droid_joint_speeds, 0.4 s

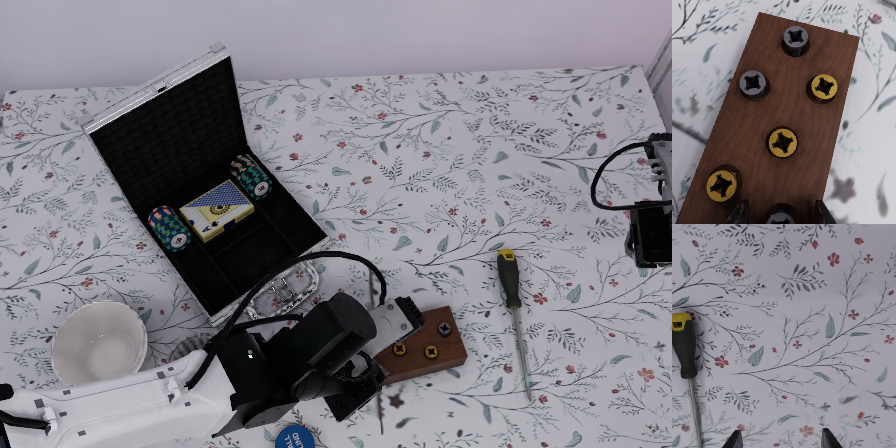R joints 4 90 77 -60 1 5, 342 -379 163, 29 -2 -96, -3 -100 1, 44. L joints -61 118 77 -11 0 0, 250 -53 52, 29 -54 -79, -88 -48 1, 34. Camera 17 -18 811, 50 1 -87, -3 -100 -2

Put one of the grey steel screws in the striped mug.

[0.00, -0.01, -0.01, 0.01, 0.00, -0.01, 0.53, 0.00, 0.00, 0.00, -0.01, 0.00, 0.00, 0.64]
